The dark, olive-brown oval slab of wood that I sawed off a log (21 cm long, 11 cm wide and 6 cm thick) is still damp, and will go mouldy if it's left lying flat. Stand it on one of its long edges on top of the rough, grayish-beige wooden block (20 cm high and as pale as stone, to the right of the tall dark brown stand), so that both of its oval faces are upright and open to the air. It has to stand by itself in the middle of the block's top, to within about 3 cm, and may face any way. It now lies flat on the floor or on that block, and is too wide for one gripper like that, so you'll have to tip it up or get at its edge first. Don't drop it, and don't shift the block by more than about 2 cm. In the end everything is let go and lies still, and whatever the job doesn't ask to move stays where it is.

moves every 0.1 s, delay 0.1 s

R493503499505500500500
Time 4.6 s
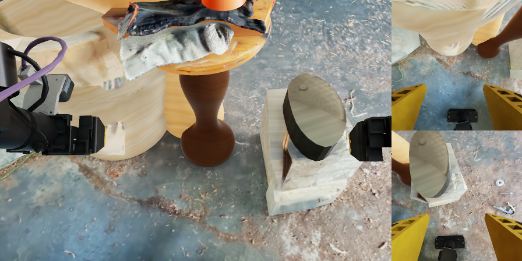C554 R575603312504589546600499494093 L436603322503587550600500496093

R487506497511499500500
R480507496521499501500
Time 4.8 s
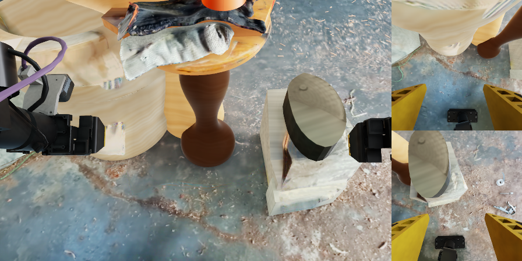C554 R573606311503589546600499495093 L436603322503587550600500496093

R477500499532498501500
R477496506540498501500
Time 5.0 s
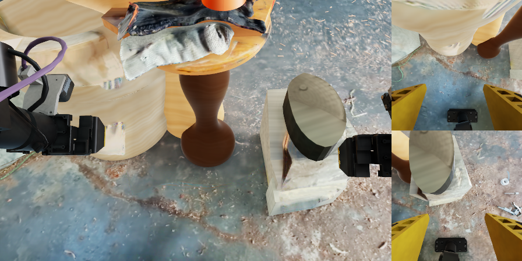C554 R569610307503584554600499496093 L436603322503587550600500496093

R479493513544498502500
R480492519546498503500
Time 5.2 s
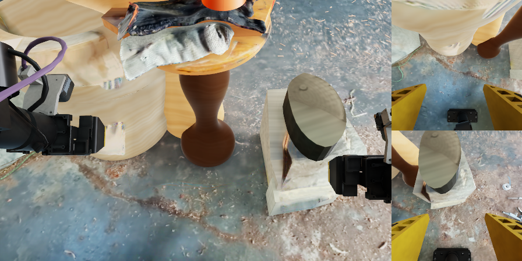C554 R565614306502574567600499498093 L436603322503587550600500496093

R481490521547499503500
R483489523547499503500
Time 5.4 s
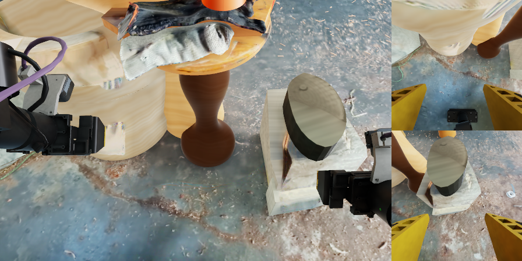C554 R561619307499561579600500501093 L436603322503587550600500496093

R487487523546500503500
R493486524539502503500
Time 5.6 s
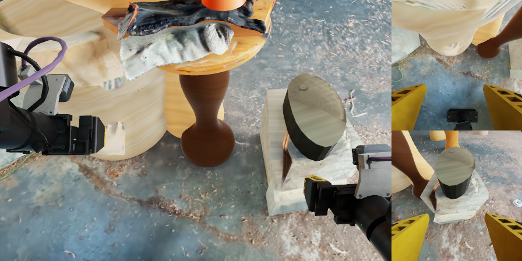C554 R558624308496546589600500504093 L436603322503587550600500496093

R497485523532502503500
R500475517525503503500
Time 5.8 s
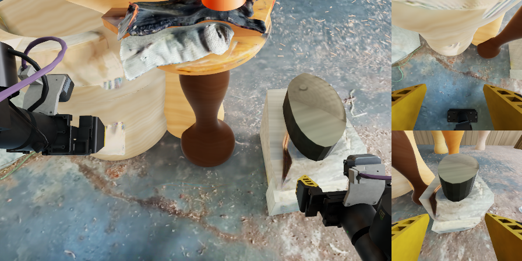C554 R557628311496536593600500504093 L436603322503587550600500496093

R502469511520503503500
R501467507516502502500
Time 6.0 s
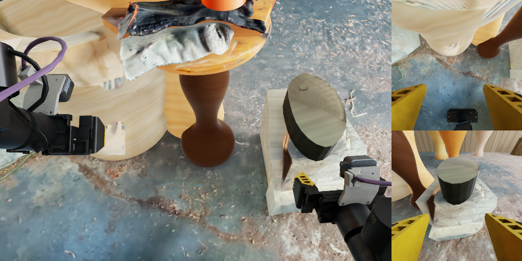C554 R557627313497529596600500503093 L436603322503587550600500496093

R501474504512502502500
R501480502509501502500
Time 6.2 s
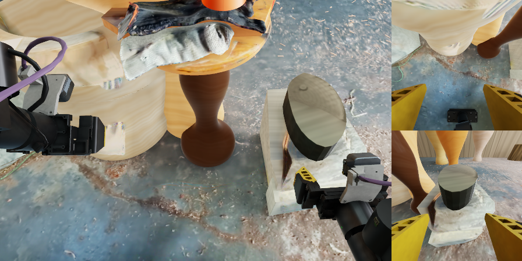C554 R557625314497526597600500503093 L436603322503587550600500496093

R501483502508501502500
R501486501506501501500
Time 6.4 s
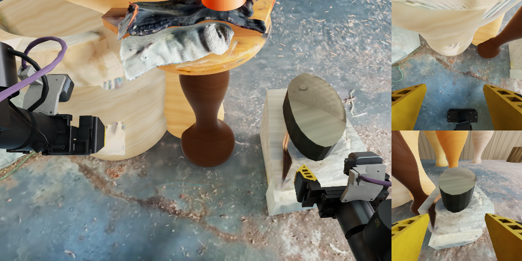C554 R557623314497523597600500503093 L436603322503587550600500496093

R501491501504501501500
R501496500
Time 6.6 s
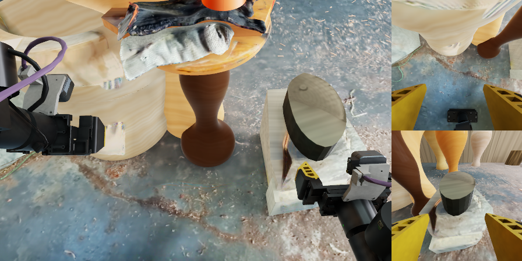C554 R558621314498520598600501502093 L436603322503587550600500496093

hold
hold
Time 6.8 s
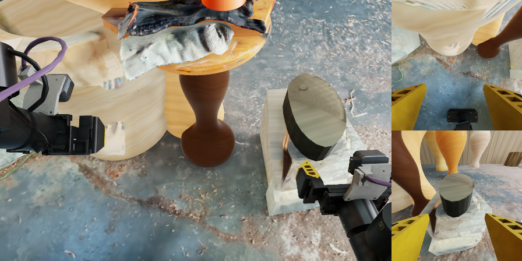C554 R558620314498519598600501502093 L436603322503587550600500496093

hold
R499502500
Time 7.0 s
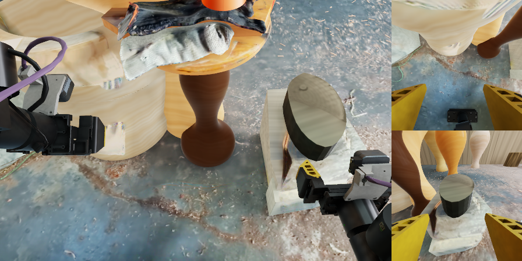C554 R558620314498519598600501502093 L436603322503587550600500496093

hold
hold
hold
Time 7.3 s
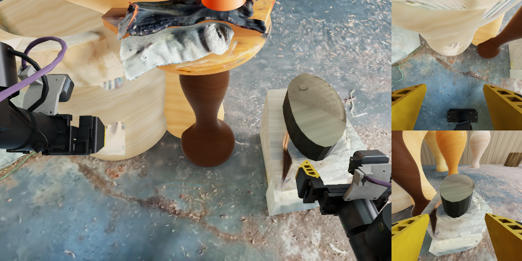C554 R558620314498519598600501502093 L436603322503587550600500496093

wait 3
R500499506502500500500
R499496511504500500500
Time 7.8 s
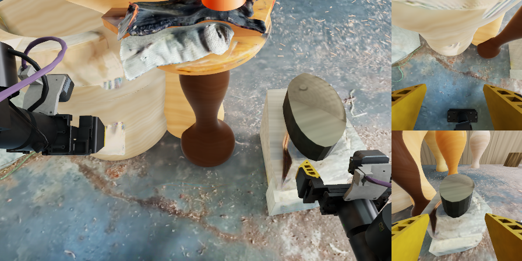C554 R558620314498518598600501502093 L436603322503587550600500496093

R498500522504500500500
R497503531503499500500
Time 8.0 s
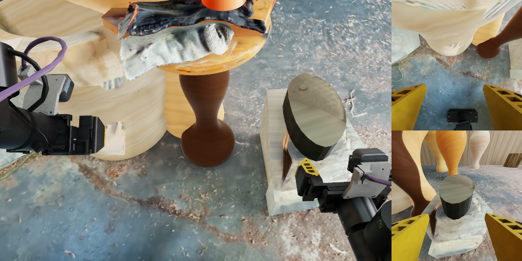C554 R558620317498518598600501502093 L436603322503587550600500496093

R497501534503499500500
R497496533505499500500
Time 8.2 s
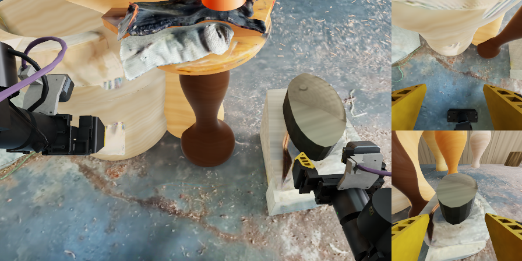C554 R557624323498521598600501502093 L436603322503587550600500496093

R497487527507499500500
R498481524508499500500
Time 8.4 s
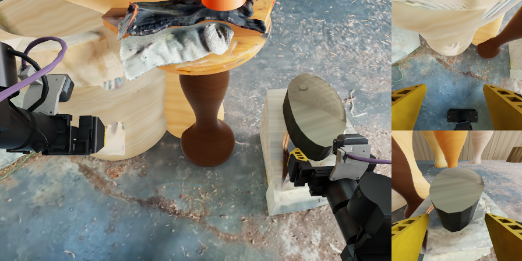C554 R557628327498524597600501502093 L436603322503587550600500496093

R498477521508499500500
R498477520507500500500
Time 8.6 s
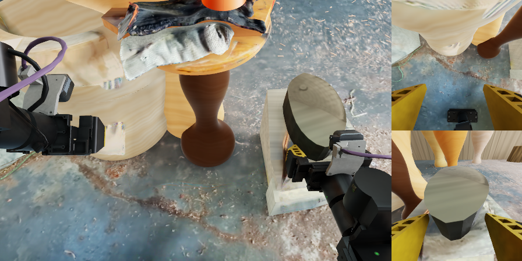C554 R557628330498523597600501502093 L436603322503587550600500496093

R499482514505500500500
R500488509503500500500
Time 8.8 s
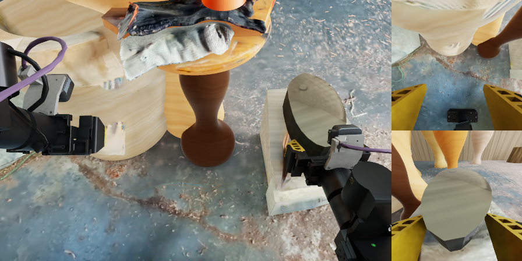C554 R557628332498523597600501502093 L436603322503587550600500496093

R500489505
R500488505
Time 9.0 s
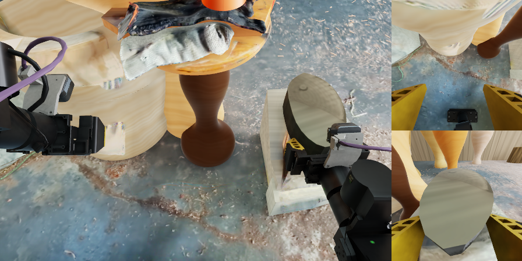C554 R557628332498523597600501502093 L436603322503587550600500496093

R500488505503500500460
R500487505503500500460
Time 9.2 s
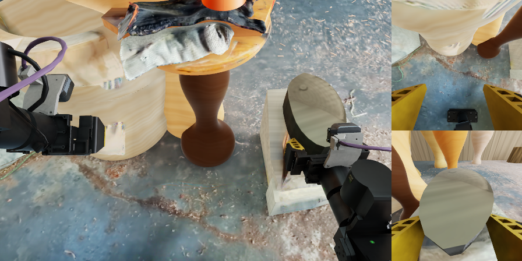C554 R557628332498523597600501502092 L436603322503587550600500496093

R499488505503499500460
R499487505503499500460
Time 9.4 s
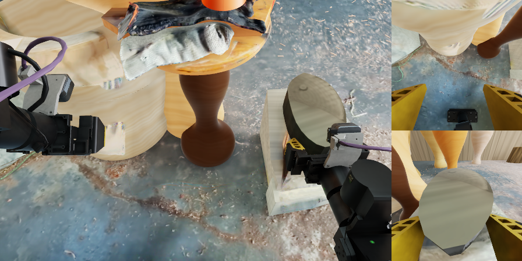C554 R557628332498523597600501502092 L436603322503587550600500496093

R500488505503499500460
R490486503503497500490
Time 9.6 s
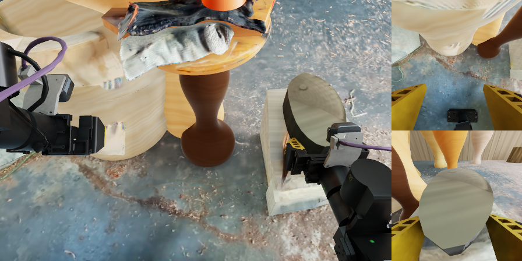C554 R557628332498523597600501502092 L436603322503587550600500496093

R479484500503494500490
R480484499504494500490
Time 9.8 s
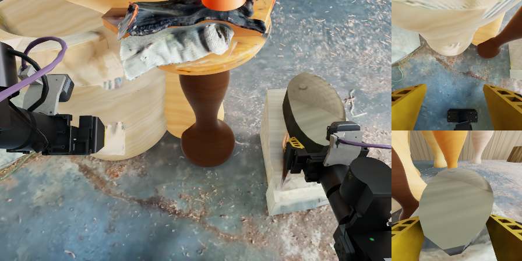C554 R557628333499524597600501501092 L436603322503587550600500496093

R475485499504492500490
R471485498505490501490
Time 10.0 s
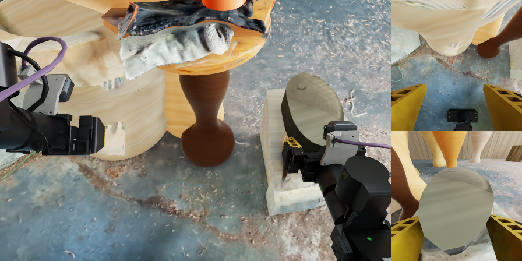C554 R556628333500525597600501500092 L436603322503587550600500496093

R468485498505488501490
R471485498505488501490
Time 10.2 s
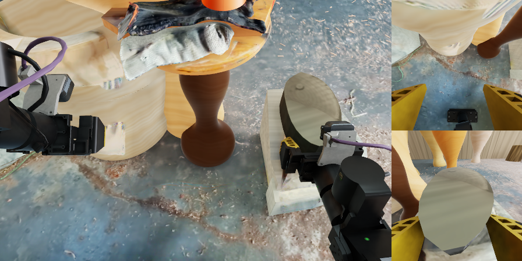C554 R553628332499525597600501501092 L436603322503587550600500496093

R473485498505489500490
R474484498505489500490
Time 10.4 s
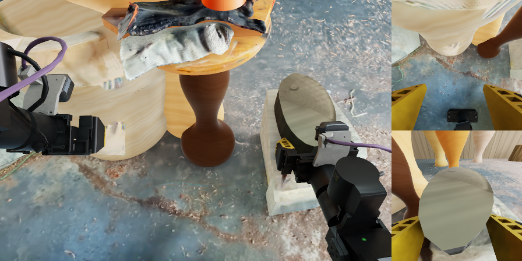C554 R552628332498525597600501502092 L436603322503587550600500496093

R473484498505488501490
R472485499505488501490
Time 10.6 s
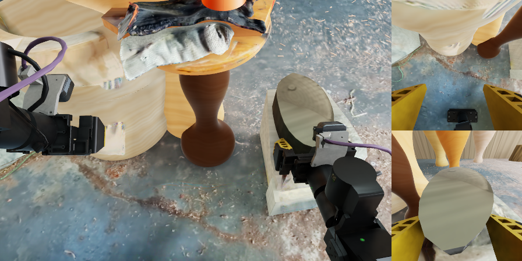C554 R550628332497525597600501503092 L436603322503587550600500496093

R472485499505488501490
R471484498506488501490
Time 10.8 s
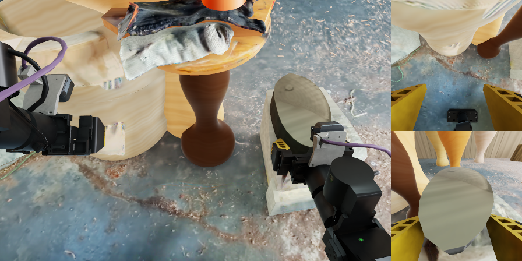C554 R549628332496526597600501504092 L436603322503587550600500496093

R474484498506488501490
R478484498506489501490
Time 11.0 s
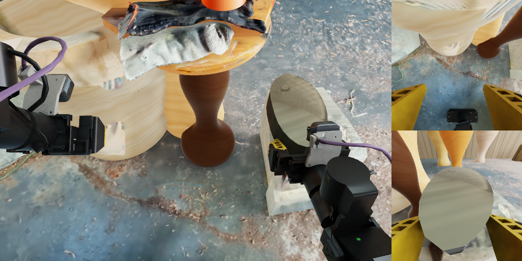C554 R547628332494526597600501506092 L436603322502587550600500496093

R481484499506490501490
R481484499506490501490
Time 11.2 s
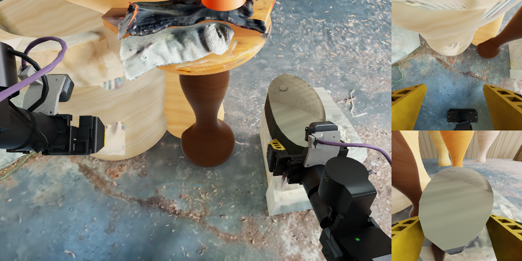C554 R547628332494526596600501506092 L436603322502587550600500496093

R481484499506490501490
R481484499506490501490
R482485499506490501490
R485485499506491501490
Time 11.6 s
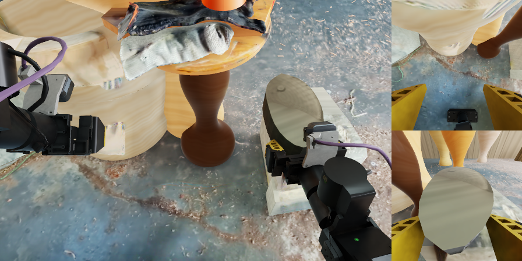C554 R545628332491526596600501509092 L436603322502587550600500496093

R490485500505494501490
R494485501505497501490
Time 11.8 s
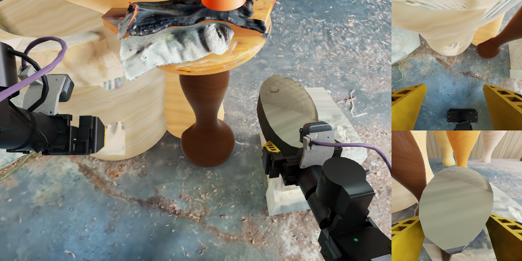C554 R543628332487526596599501514092 L436603322502587550600500496093

R498486501505499501490
R501487502505500501490
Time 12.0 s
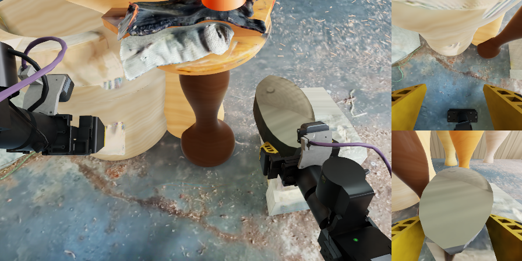C554 R542627332485525596599500516092 L436603322502587550600500496093

R503487502505501501490
R503488502504502501490
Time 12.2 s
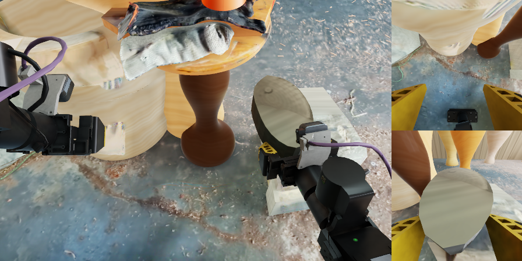C554 R541627332484525595599500517092 L436603322502587550600500496093

R504489502504502501490
R504489502504503502490
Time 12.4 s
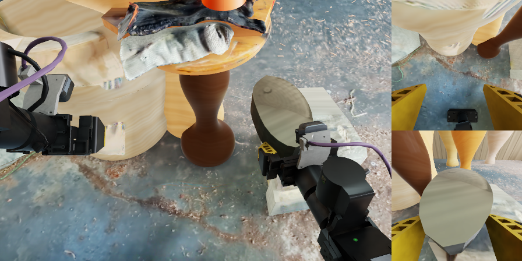C554 R541627332484525595599500517092 L436603322502587550600500496093

R504490502504503501490
R504490502503502501490
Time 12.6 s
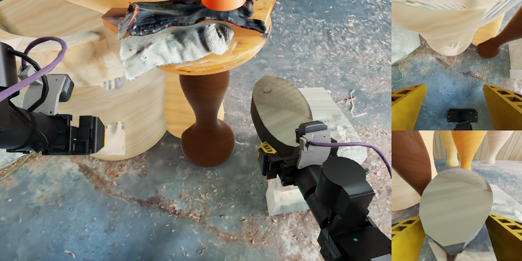C554 R541627332484524596599500517092 L436603322502587550600500496093

R504491502503502501490
R504494501502502501490
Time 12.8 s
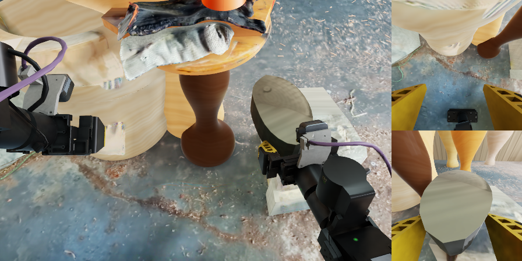C554 R541626332483523596599500517092 L436603322502587550600500496093

R504498500
R504500500
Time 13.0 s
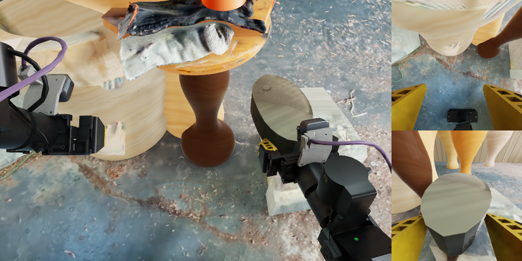C554 R541624332483521596599500517091 L436603322502587550600500496093

R504501500
R503502499
